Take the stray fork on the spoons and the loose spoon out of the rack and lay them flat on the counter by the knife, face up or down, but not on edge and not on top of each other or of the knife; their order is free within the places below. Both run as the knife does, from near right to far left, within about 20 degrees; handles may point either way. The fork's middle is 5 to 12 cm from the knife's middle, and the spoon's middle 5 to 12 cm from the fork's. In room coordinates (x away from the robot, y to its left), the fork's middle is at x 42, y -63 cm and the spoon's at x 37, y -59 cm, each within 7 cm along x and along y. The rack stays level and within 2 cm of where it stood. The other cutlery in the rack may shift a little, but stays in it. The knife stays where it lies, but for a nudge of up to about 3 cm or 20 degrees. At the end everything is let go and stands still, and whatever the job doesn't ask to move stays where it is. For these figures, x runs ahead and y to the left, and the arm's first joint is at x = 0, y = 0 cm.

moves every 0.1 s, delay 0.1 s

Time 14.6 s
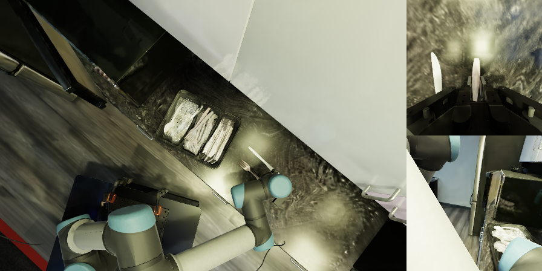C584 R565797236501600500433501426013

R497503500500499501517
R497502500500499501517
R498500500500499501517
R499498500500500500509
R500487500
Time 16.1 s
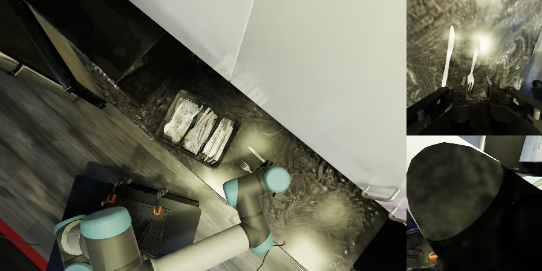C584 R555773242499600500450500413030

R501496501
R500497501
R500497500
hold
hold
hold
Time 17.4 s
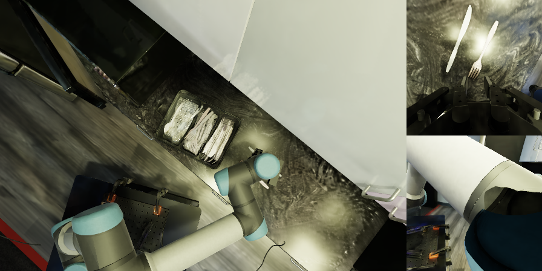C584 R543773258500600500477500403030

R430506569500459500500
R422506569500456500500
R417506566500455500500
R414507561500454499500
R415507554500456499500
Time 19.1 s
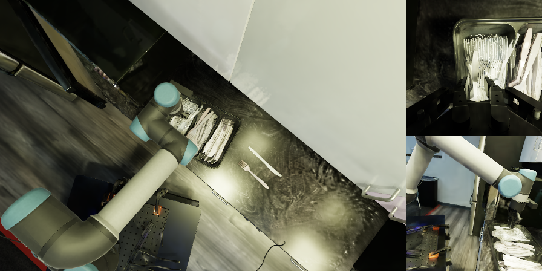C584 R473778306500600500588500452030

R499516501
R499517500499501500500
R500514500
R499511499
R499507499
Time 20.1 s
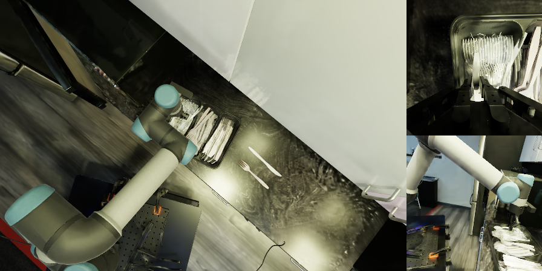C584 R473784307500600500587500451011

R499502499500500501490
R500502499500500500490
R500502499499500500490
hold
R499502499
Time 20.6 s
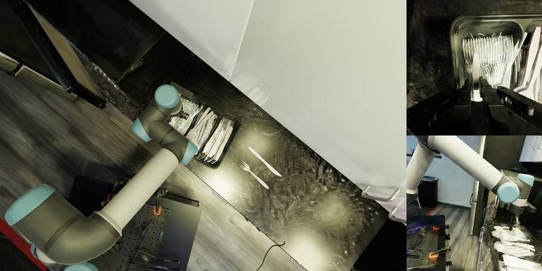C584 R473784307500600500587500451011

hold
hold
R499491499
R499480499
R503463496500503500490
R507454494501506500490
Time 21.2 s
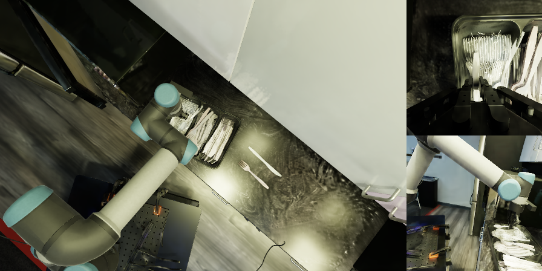C584 R472779306500600499587500451011

R513447488501510500490
R517447485501512500490
R523446479500517499490
R527445475501520499490
R519463483501514499490
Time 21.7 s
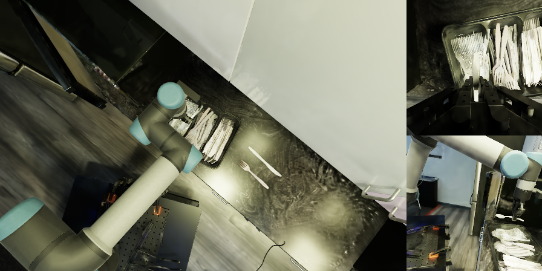C584 R481755297499600499572500431011

R509481493501506499490
R501495501
R501495501
R501495501
R501495501
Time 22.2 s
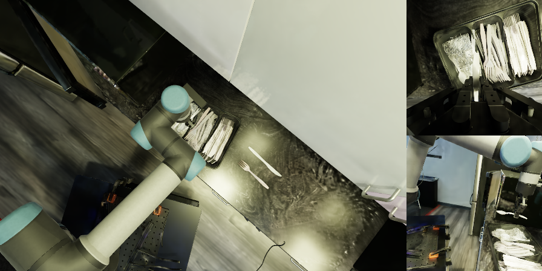C584 R482753296500600500570500429011

R501497500
R501498500
hold
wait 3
R504501498500502500490
R517505491500508500490
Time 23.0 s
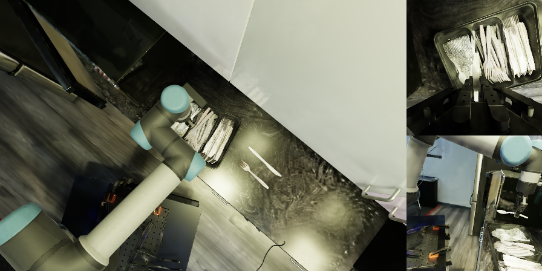C584 R483752296500600500570500429011

R534511480500517500490
R551519468500527500490
R563526456500534501490
R571531445500540501490
R574533435500543501490
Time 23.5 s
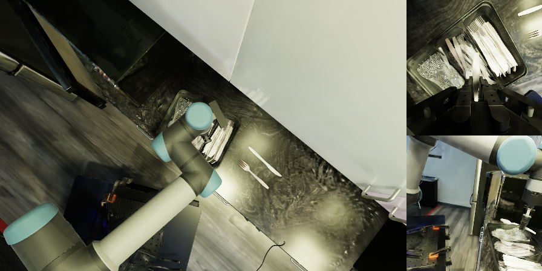C584 R510760278501600501527501404011

R573535428499545501490
R570536422499546501490
R564536419499545501490
R555534420500543501490
R545531426500538501490
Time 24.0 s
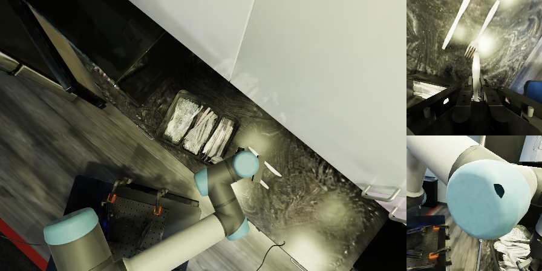C584 R540773243501600500458501409011

R534527436500532501490
R524522451500524501490
R513516469500515501490
R504510486500507501490
R499507496
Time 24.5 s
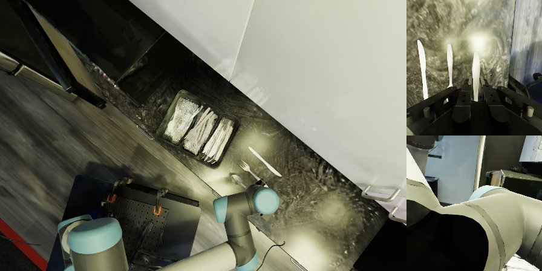C584 R549779226501600501434501425011

R498506499
R498506500
R498506500
R499504500
R499502500
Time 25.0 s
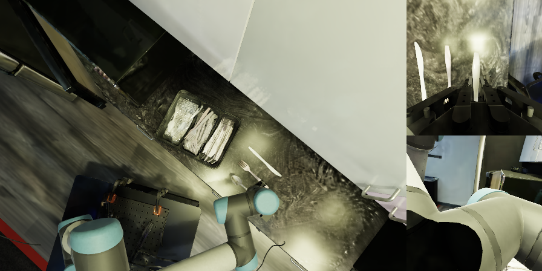C584 R549780226500600500433500425011

hold
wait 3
R500507500
R500513500
R500517500
R500516500
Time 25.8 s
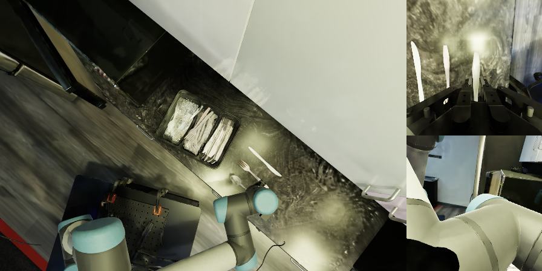C584 R549784226500600500433500425011

R500516500
R500512500
R500512500
R500513500
R499517500
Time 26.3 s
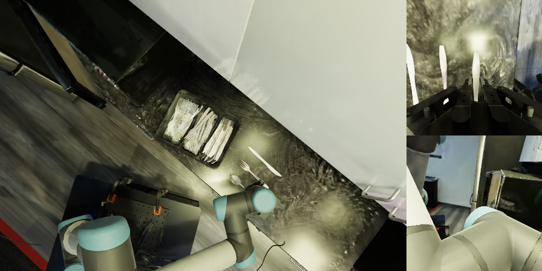C584 R549790226500600500433500425011

R499517500
R500517500
R500512501
R500509500
R499507500
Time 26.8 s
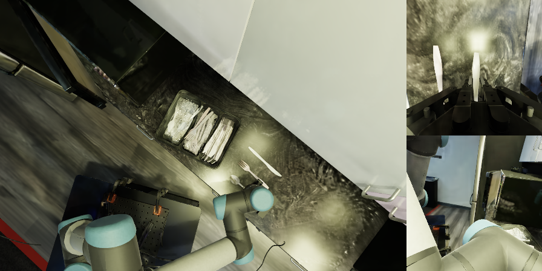C584 R549796226500600500433500425011

R500506500
R500504500
R500503500
hold
R500500500500500500520
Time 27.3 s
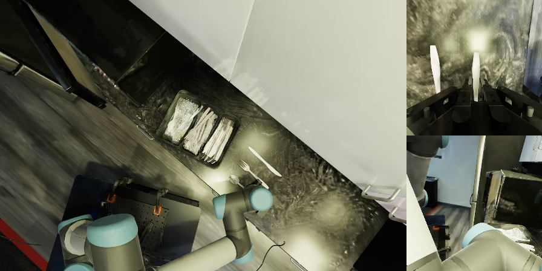C584 R549798226500600500433500425011

R500499500500500500520
R500498500500500500520
R500497500500500500511
R500486500
R500475500
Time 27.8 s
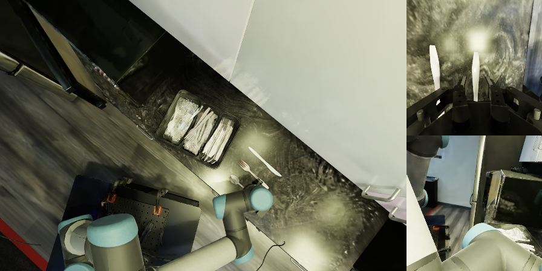C584 R548798226499600500433500426030

R494458504500500499540
R488449508500500499540
R477441514500500499540
R470442516500500500540
R479461512500500499531
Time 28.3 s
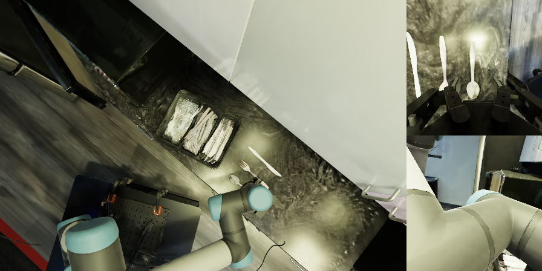C584 R540775230499600500433500426072

R491482505500500499519
R500497500500500499508
R500497500
R500497500
R500497500
R500497500
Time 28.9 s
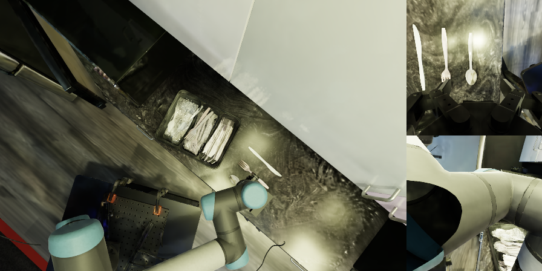C584 R539773231500600500433500426085

R500498500
hold
hold
hold
hold
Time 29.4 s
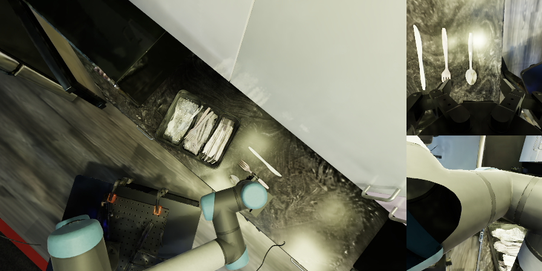C584 R539772231500600500433500426085

hold
hold
hold
hold
hold
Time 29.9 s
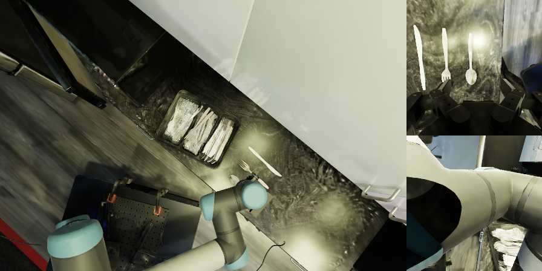C584 R539772231500600500433500426085

hold
hold
hold
hold
hold
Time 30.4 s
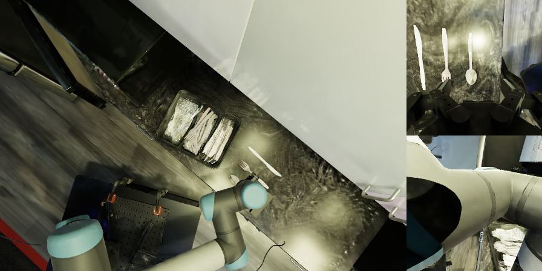C584 R539772231500600500433500426085

done
